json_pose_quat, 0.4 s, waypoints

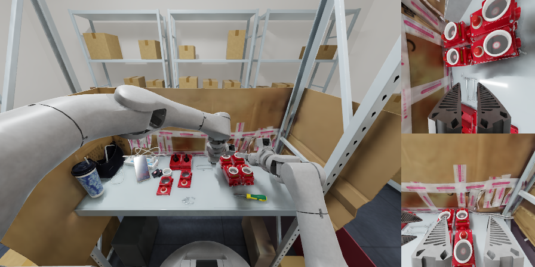R 500 -249 146, 87 0 -50, 0 -100 0, 119. L 517 -47 74, 50 0 -87, -87 1 -50, 49. Base. Camera -118 26 618, 88 0 -48, 0 -100 0
{"right": {"position": [0.500, -0.249, 0.146], "rotation": [0.000, -0.865, 0.001, -0.502], "gripper": 0.119}, "left": {"position": [0.517, -0.047, 0.074], "rotation": [0.184, -0.680, 0.686, -0.182], "gripper": 0.049}, "base": [0.000, 0.000, 0.000]}

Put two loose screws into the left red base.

{"right": {"rotation": [0.000, -0.865, 0.000, -0.502]}, "left": {"position": [0.425, 0.034, 0.042], "rotation": [0.099, -0.704, 0.698, -0.082], "gripper": 0.050}}
